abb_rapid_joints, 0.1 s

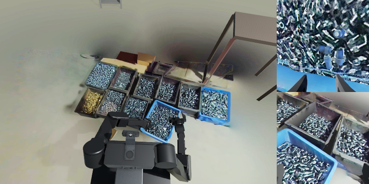R joints 9 28 -12 -104 -14 11 28, 423 -378 336, 93 -1 -36, 9 -96 27, 99. L joints 54 4 -109 59 18 -16 -32, 395 -148 140, 30 -37 -88, -79 41 -45, 37. Camera -160 -41 1577, 55 1 -84, 4 -100 1
T_ROB_R: MoveAbsJ [8.6,27.6,-11.7,-103.9,-14.5,11.4,28.0], vmax, fine, tool0;
T_ROB_R: g_MoveTo 99.4;
T_ROB_L: MoveAbsJ [53.9,3.6,-109.2,59.3,17.9,-16.5,-31.9], vmax, fine, tool0;
T_ROB_L: g_MoveTo 36.5;

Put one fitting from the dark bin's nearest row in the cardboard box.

T_ROB_L: MoveAbsJ [53.7,-0.9,-102.4,66.1,27.8,-14.1,-40.1], vmax, fine, tool0;
T_ROB_L: g_MoveTo 36.9;
